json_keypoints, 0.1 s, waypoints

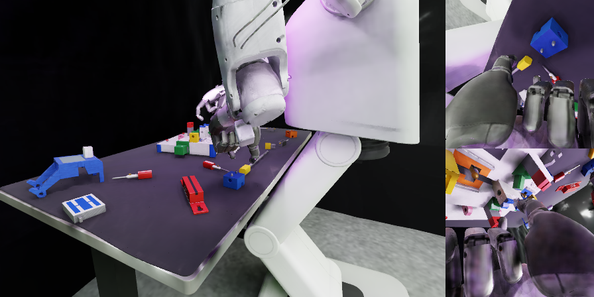R 471 -4 117, -7 50 -86, -99 -17 -2, 31, tips -40 -75 199, -36 -112 198, -18 -75 99, 1 -78 90, 19 -87 80. L 202 255 63, -6 -26 -96, 98 -19 -1, 49, tips -49 68 199, -47 127 200, -17 75 101, 3 76 93, 21 82 84. Camera -30 775 243, 47 -85 -26, -88 -48 0
{"right": {"points": [479.2, -64.2, 220.3, 496.3, 0.6, 117.6, 446.1, -8.0, 116.5], "thumb": [-39.7, -74.7, 199.5], "index": [-36.2, -112.2, 197.8], "middle": [-17.5, -74.6, 98.9], "ring": [1.1, -78.3, 90.5], "little": [19.4, -86.6, 80.0]}, "left": {"points": [208.8, 286.3, 179.1, 235.9, 248.8, 63.1, 168.0, 261.8, 63.6], "thumb": [-48.6, 67.8, 199.3], "index": [-47.1, 126.6, 200.2], "middle": [-16.6, 74.8, 100.8], "ring": [2.7, 75.8, 92.7], "little": [20.6, 82.5, 84.2]}}

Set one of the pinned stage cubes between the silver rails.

{"right": {"points": [479.0, -64.0, 220.6, 497.5, 0.8, 117.7, 444.6, -8.1, 116.6], "thumb": [-39.4, -75.4, 199.2], "index": [-36.0, -111.6, 197.6]}, "left": {"points": [206.1, 330.3, 166.1, 239.5, 297.4, 50.1, 168.5, 301.7, 50.2], "thumb": [-48.2, 68.6, 199.2], "index": [-46.5, 125.2, 200.0], "ring": [2.8, 75.7, 92.8]}}
